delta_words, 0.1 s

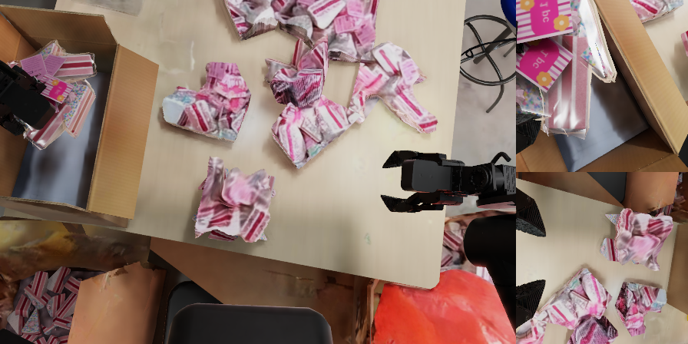R 250 930 192, -45 87 18, 8 -16 98, 54. L -440 913 323, 0 100 0, -56 0 -83, 47. Camera 1273, 0 98 22, 100 0 0

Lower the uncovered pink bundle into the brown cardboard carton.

R open 1 L away 1 tipaway 0 close 43
